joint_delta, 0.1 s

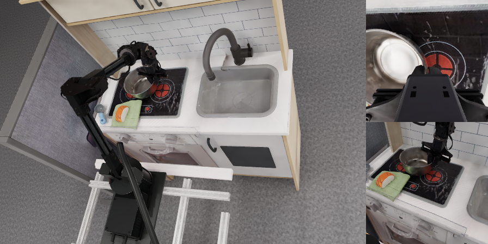R joints -2 22 11 14 60 -10, 341 20 117, -5 19 -98, 0 -98 -19, 5. Camera -187 -507 914, 39 41 -83, 20 -91 -36

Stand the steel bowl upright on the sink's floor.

R495458477492542507495
